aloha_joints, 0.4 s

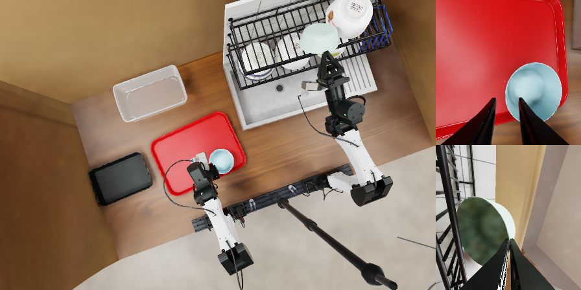R joints 1 82 69 39 -3 -95, 455 -230 505, 90 8 43, -43 6 90, 4. L joints 10 66 38 -40 14 5, 249 245 97, 40 -19 -90, -3 -98 19, 31. Camera 267 185 1306, 5 -1 -100, -34 -94 -1
[0.168, 1.158, 0.672, -0.698, 0.236, 0.081, 0.33, 0.014, 1.436, 1.209, 0.682, -0.057, -1.665, 0.04]

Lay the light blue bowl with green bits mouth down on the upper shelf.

[0.168, 1.158, 0.672, -0.698, 0.235, 0.081, 0.34, 0.027, 1.428, 1.145, 0.657, -0.043, -1.665, 0.01]
